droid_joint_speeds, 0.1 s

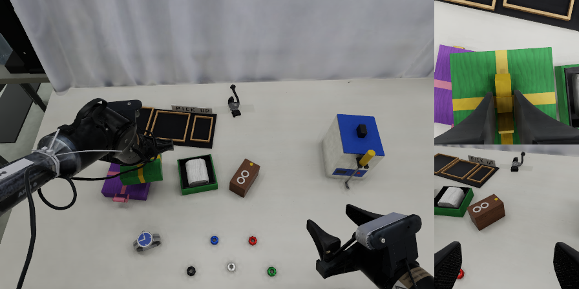R joints 26 55 -13 2 -8 4, 247 -174 177, 78 39 -49, 40 -91 -9, 75. L joints -18 105 -70 16 44 -41, 396 208 118, 35 9 -93, 21 -98 -2, 12. Camera 75 18 655, 56 3 -83, 5 -100 0

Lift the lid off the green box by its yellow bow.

[0.26, 1.11, -0.88, -0.66, 0.29, 0.70, 0.39, 0.85, -0.10, 0.22, -0.48, -0.23, 1.24, 1.00]
